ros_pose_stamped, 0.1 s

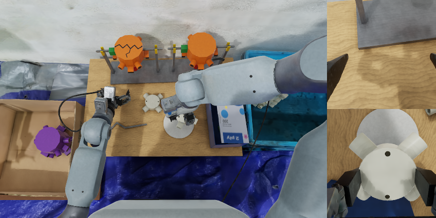R 381 -72 276, -1 -1 -100, 95 31 -1, 62. L 532 224 205, 79 -9 -60, -11 -99 0, 101. Camera 143 1 1184, 28 1 -96, 0 -100 -2
right_pose: {position: {x: 0.3808, y: -0.0719, z: 0.2764}, orientation: {x: -0.586, y: -0.810, z: 0.005, w: 0.002}}
right_gripper: {position: 0.0617}
left_pose: {position: {x: 0.5321, y: 0.2242, z: 0.2049}, orientation: {x: 0.894, y: -0.051, z: 0.444, w: 0.024}}
left_gripper: {position: 0.1014}

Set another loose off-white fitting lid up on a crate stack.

right_pose: {position: {x: 0.3905, y: -0.1020, z: 0.3302}, orientation: {x: -0.593, y: -0.805, z: 0.002, w: 0.000}}
right_gripper: {position: 0.0210}
